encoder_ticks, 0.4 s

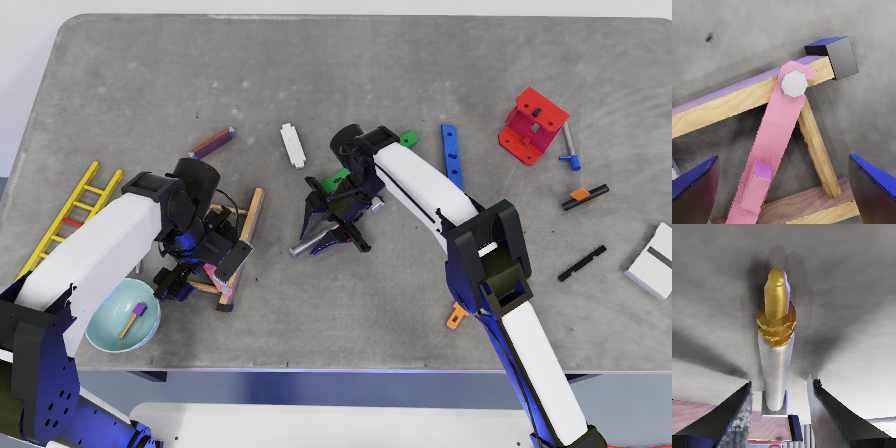R joints 33 151 128 -69 -47 85, 349 68 14, -43 59 -68, -81 -59 0, 28. L joints -15 96 65 -58 0 108, 281 232 59, -2 0 -100, -85 53 2, 64. Camera 13 15 839, 41 1 -91, 2 -100 0
2422,3762,3503,1267,1516,3019,28,1877,3138,2787,1389,2050,3273,64

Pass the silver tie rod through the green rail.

2430,3760,3490,1287,1516,3033,24,1877,3138,2787,1389,2050,3273,65
